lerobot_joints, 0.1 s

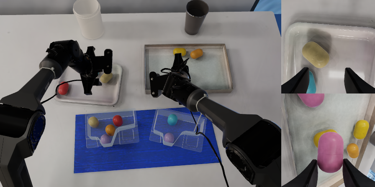R joints 37 114 -75 -45 43 -27, 428 -131 93, 57 -22 -79, 82 10 56, 31. L joints -12 118 -90 -16 54 89, 438 159 74, 16 -24 -96, -98 2 -17, 45. Camera 9 1 855, 42 1 -91, 0 -100 -1
{"right_j1.pos": 37.4, "right_j2.pos": 113.6, "right_j3.pos": -75.4, "right_j4.pos": -45.2, "right_j5.pos": 43.3, "right_j6.pos": -26.5, "right_grip.pos": 31, "left_j1.pos": -11.7, "left_j2.pos": 118.3, "left_j3.pos": -90.0, "left_j4.pos": -16.3, "left_j5.pos": 54.2, "left_j6.pos": 89.2, "left_grip.pos": 45}

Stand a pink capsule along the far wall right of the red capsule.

{"right_j1.pos": 51.4, "right_j2.pos": 110.6, "right_j3.pos": -69.9, "right_j4.pos": -58.8, "right_j5.pos": 48.8, "right_j6.pos": -34.5, "right_grip.pos": 26, "left_j1.pos": 1.3, "left_j2.pos": 123.6, "left_j3.pos": -92.6, "left_j4.pos": -38.1, "left_j5.pos": 58.3, "left_j6.pos": 98.8, "left_grip.pos": 46}
